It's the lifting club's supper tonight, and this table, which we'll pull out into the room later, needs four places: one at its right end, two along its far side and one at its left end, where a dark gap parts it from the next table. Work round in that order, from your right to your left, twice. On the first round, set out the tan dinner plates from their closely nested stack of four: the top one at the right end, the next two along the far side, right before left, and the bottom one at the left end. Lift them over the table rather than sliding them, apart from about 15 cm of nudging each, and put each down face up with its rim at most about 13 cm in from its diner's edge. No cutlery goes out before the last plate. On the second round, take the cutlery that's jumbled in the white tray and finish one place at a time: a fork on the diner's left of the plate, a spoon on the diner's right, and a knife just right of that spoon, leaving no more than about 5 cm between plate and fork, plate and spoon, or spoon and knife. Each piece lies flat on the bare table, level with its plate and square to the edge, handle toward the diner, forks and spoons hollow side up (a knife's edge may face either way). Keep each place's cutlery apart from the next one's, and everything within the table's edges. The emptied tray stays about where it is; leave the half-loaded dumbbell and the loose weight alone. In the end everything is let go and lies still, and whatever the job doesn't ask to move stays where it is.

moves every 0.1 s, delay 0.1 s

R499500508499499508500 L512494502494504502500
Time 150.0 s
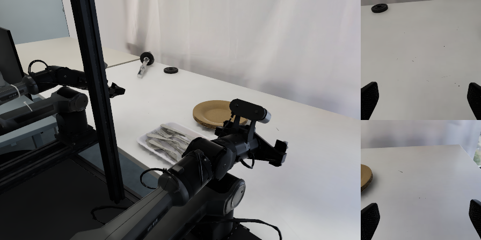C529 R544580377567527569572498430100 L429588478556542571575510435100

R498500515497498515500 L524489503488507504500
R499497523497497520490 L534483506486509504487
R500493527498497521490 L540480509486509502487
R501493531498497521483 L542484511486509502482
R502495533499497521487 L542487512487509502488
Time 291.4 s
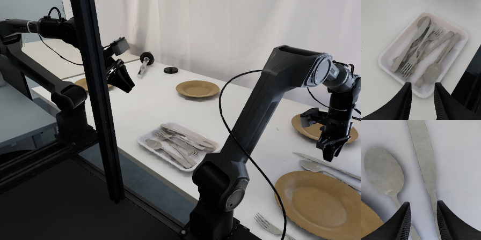C529 R605615401511599496583493556029 L454573435568573491486501401025

R461489515505527503500
R461490515504527503500
R461490515504527503500
R461491515504527503500
R461492515505527504500
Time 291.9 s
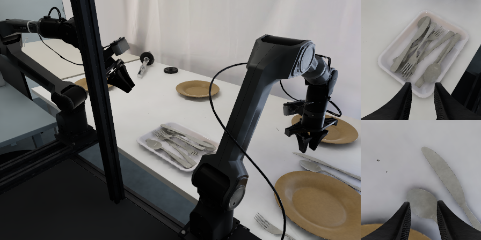C529 R589612407507600497597494523029 L454573435568573491486501401025

R461493515505527504500
R461493514504527504500
R461493514504527503500
R461493514504526503505
R462493515504526503505
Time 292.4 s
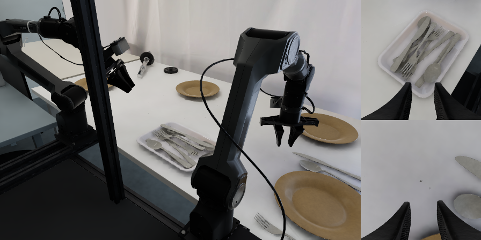C529 R573611412502600497599497488030 L454573435568573491486501401025

R462493515505527503500
R463493515505527504500
R463493514505527504500
R463493514505527504500
R462492513504527504500
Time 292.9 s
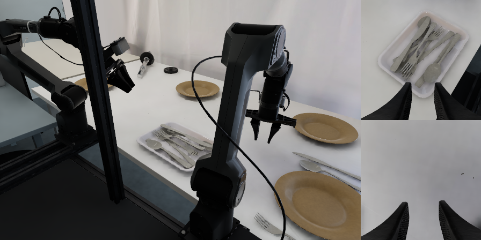C529 R558610417498600500589502454033 L454573435568573491486501401025

R462492513504527504500
R462492513504526504500
R463493512504526505500
R463493511504526505500
R463492511504527505500
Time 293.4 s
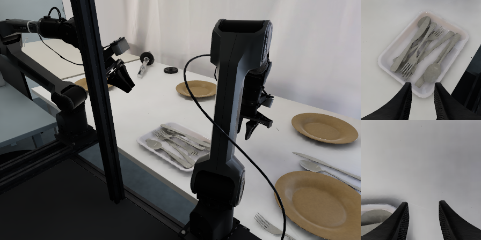C529 R542608421495600503567506426033 L454573435568573491486501401025

R463492511504527506500
R463492510504527506500
R464492510504526507505
R464492509504526507505
R465492509503526507500
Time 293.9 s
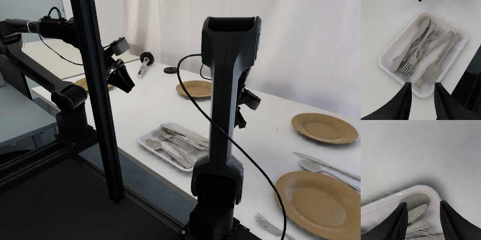C529 R528607424491599509537511408036 L454573435568573491486501401025

R465493509503526507500
R465493508503527507500
R465494507503527508500
R466494507503526508500
R467495508503526509500
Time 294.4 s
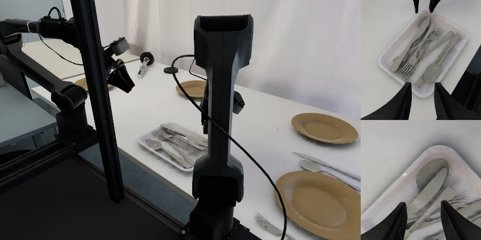C529 R513606427488598514502515401037 L454573435568573491486501401025

R467497508503526509500
R467499507503526509500
R470501506502524509500
R474502506502521508500
R478502506502518507500
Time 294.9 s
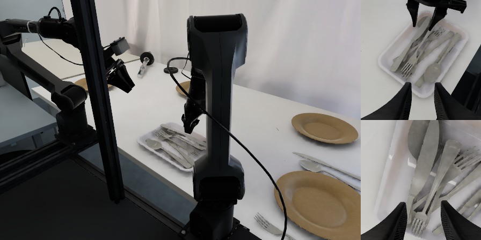C529 R500607429485597521468515407037 L454573435568573491486501401025

R482503505502515506500
R486504503501512505500
R489505502500510505500
R491505502500509504500
R491504502500508504500
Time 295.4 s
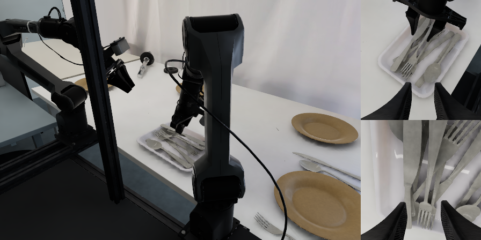C529 R494608430483595526452515414037 L454573435568573491486501401025

R491504501500508504500
R491504501500508504500
R494503501500506503500
R496502501500504502500
R498501500
